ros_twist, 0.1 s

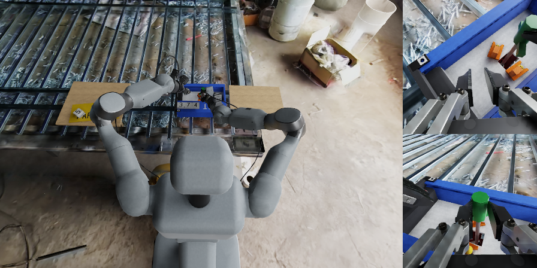R 732 -15 178, 87 31 -38, 33 -94 0, 22. L 734 79 161, 51 -35 -78, -56 -83 0, 17. Camera -197 8 1206, 51 -1 -86, 2 -100 3

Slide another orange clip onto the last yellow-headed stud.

right_twist: {linear: {x: 0.004, y: 0.000, z: 0.005}, angular: {x: -0.04, y: -0.04, z: -0.27}}
right_gripper: {position: 0.000}
left_twist: {linear: {x: 0.000, y: 0.000, z: 0.000}, angular: {x: 0.00, y: 0.00, z: 0.00}}
left_gripper: {position: 0.017}
